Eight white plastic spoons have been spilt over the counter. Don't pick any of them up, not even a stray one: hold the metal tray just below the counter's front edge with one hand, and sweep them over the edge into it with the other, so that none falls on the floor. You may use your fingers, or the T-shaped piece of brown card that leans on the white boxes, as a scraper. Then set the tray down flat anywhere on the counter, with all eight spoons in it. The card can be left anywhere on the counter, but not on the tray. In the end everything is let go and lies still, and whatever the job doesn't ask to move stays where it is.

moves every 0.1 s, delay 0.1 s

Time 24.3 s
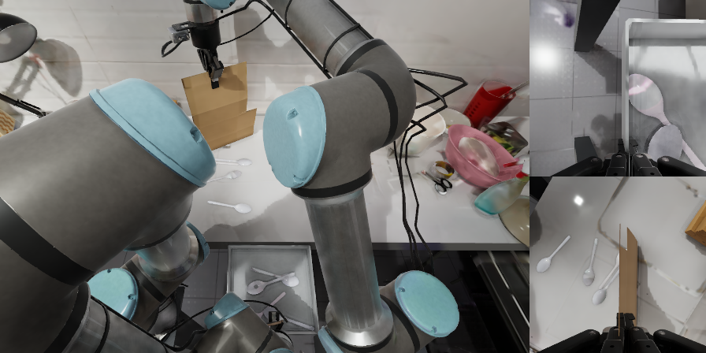C553 R463615418501600496450504586003 L504710273500595531500469595004

R534504443 L483500500
R536502438 L484500500
R537501436 L488500500
R538501435 L491500500
R538501435 L495500500
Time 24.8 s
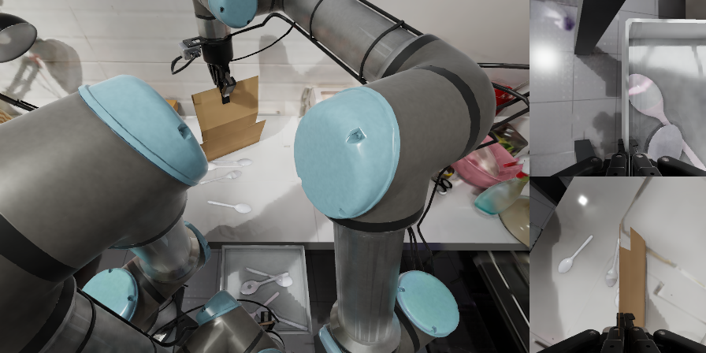C553 R472616403501600496450504586003 L500710273500595531500469595004

R539500435 L497500500
R539500435
R539501435
R539501435
R538501435
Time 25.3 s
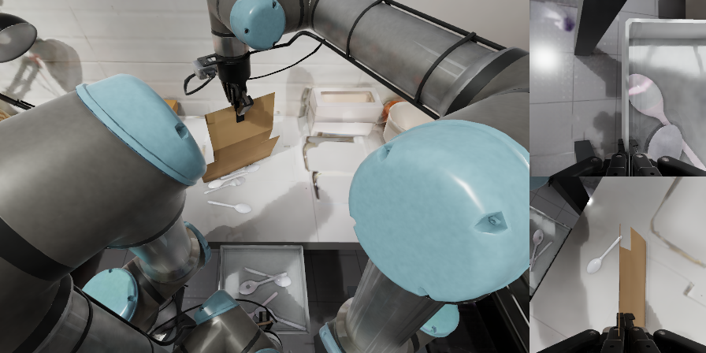C553 R483616383501600496450504586003 L499710273500595531500469595004

R538501435
R538501435
R538501435
R538501436
R536501436501503500497
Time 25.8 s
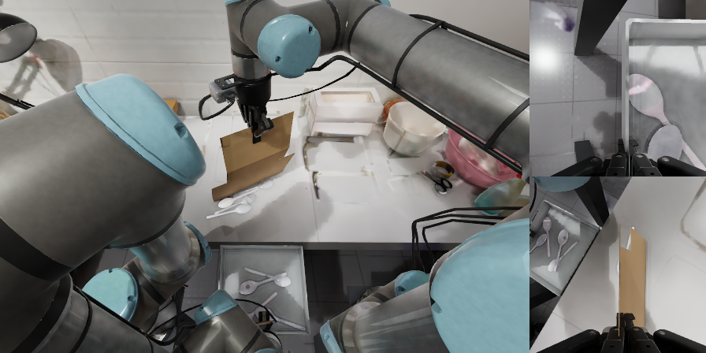C553 R495616362501600497450504586003 L499710273500595531500469595004

R533501437501506500497
R526502439500511499497
R521502442500516499497
R514502444500519499497
R509501446500521500497
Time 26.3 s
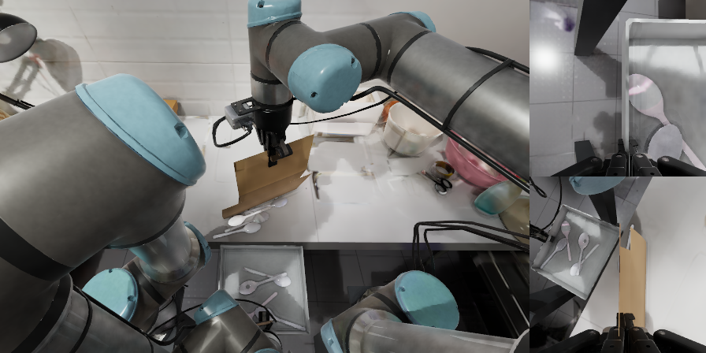C553 R503616346501600497457503590003 L499710273500595531500469595004

R505501448500523500497
R501501449500523500497
R498501449500524500497
R495501450500524500497
R493501450500523500497
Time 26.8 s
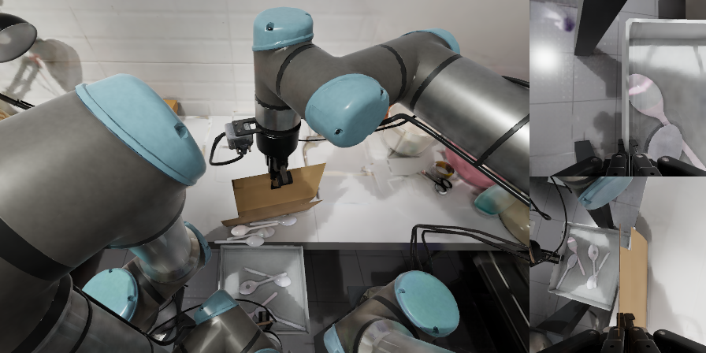C553 R504617329501600497481503598003 L499710273500595531500469595004

R493501450500521500497
R494501450500516500497
R496501450500511500497
R498501456500506500497
R500501462500503500497
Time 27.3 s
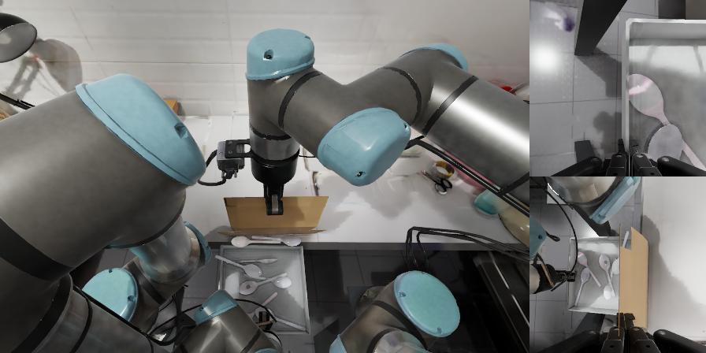C553 R502617314500600497498503600003 L499710273500595530500470595004

R500492474
R501483485
R503470506
R505458524
R510464552
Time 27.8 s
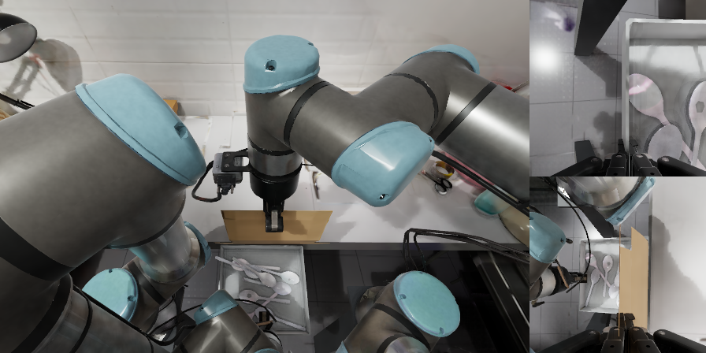C553 R502612310500600497499503600003 L499710273500595531500469595004

R514473574
R518484591
R520492601
R520496597
R519498590
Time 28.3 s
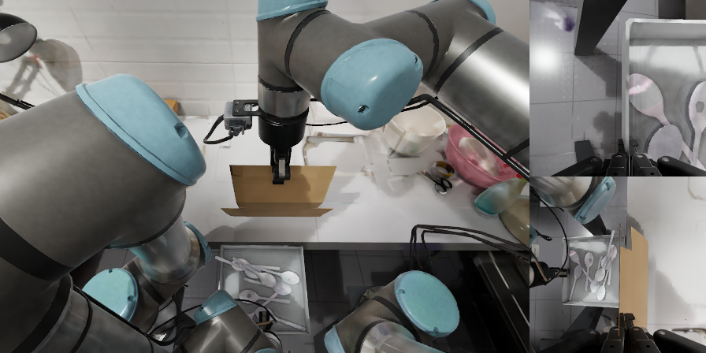C553 R506606330500600496499504600003 L499710273500595531500469595004

R516499571
R512499554
R508499535
R505499521
R503499511
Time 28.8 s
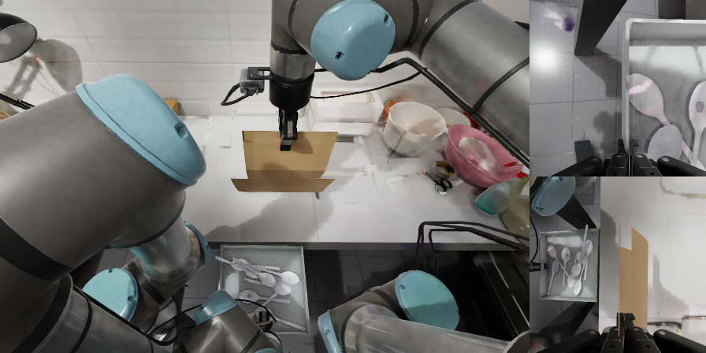C553 R510606351500600496499504600003 L499710273500595531500469595004

R502499505
R501500502
hold
hold
hold
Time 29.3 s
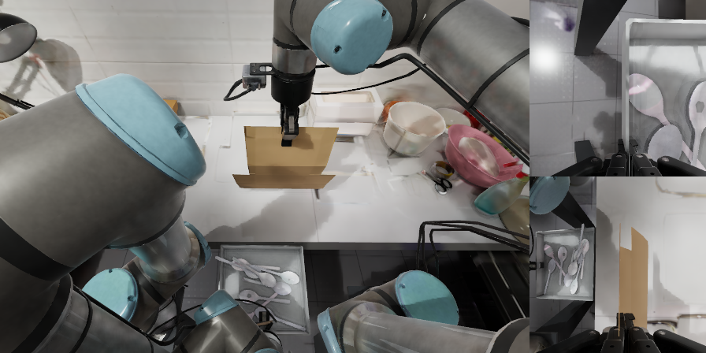C553 R511606353500600497500503600003 L499710273500595531500469595004

R499500498
R499500498
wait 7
R505500503499495499497
R509499505498490499497
R520498511496477498497
R529497517494465496497
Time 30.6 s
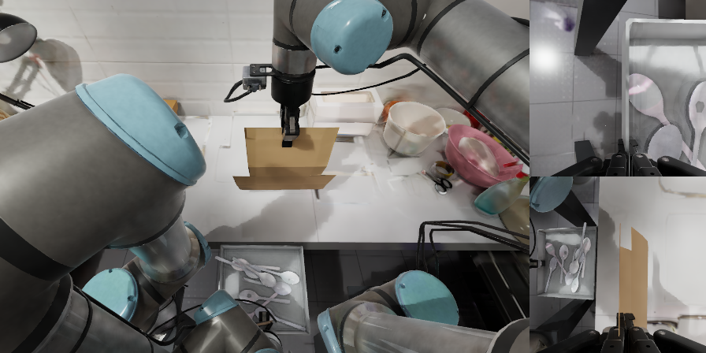C553 R511606353501600496496504600003 L499710273500595531500469595004

R541496524492450495497 L500496495
R551495529490438494497 L500491490
R557495534489429493497 L500476487
R561495537489424492497 L500461486
R563495540490421493497 L500446488
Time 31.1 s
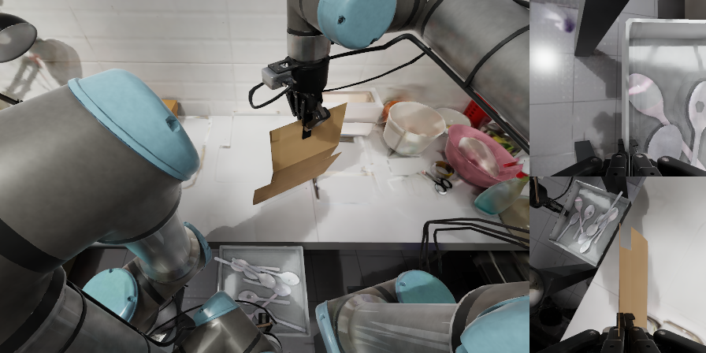C553 R525605361511599490441515579003 L498707271500595531500469595004

R564496542492419493497 L500435491
R564496545494418494497 L499428494
R564497548496416495497 L499424496
R564499549497414496497 L496431515497500500497
R564498551499412497497 L493440533495501500497
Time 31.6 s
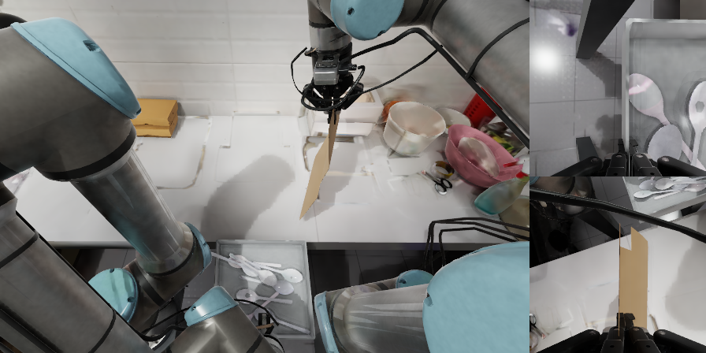C553 R543604372522597497404522515003 L498687269500595531500469595004

R564499553499409498497 L489458555493501500497
R565499554500406498497 L486473572492500500497
R566499556501403498497 L484484582491500500497
R568499557501399498497 L482491589491500501497
R569500565502396499497 L482493590491500504497
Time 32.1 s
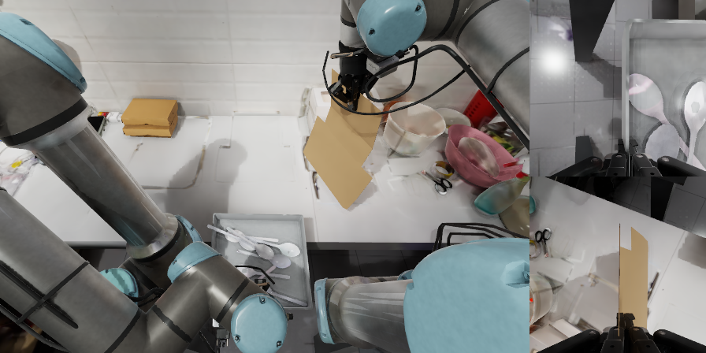C553 R556604384519598511417522449003 L495677288499597523501477597004

R570501573502393499497 L481492590491500506497
R563504586502403499497 L480490588492499510497
R557508598503413499497 L481486586493499513497
R547511608503429498497 L481484584494499515497
R538513615504445499497 L480482583494499517497
